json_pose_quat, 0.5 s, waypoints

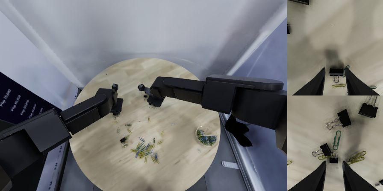R 519 -35 18, 0 0 -100, 87 -49 1, 29. L 472 184 21, 1 1 -100, -9 -100 -1, 36. Base. Camera 218 25 645, 49 1 -87, 1 -100 -1
{"right": {"position": [0.519, -0.035, 0.018], "rotation": [0.003, 0.863, 0.506, 0.000], "gripper": 0.029}, "left": {"position": [0.472, 0.184, 0.021], "rotation": [0.005, -0.999, 0.045, -0.007], "gripper": 0.036}, "base": [0.000, 0.000, 0.000]}

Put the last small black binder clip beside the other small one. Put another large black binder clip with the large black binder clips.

{"right": {"position": [0.519, -0.036, 0.013], "gripper": 0.007}, "left": {"position": [0.465, 0.178, 0.016], "rotation": [-0.002, -0.999, 0.050, 0.002], "gripper": 0.017}}
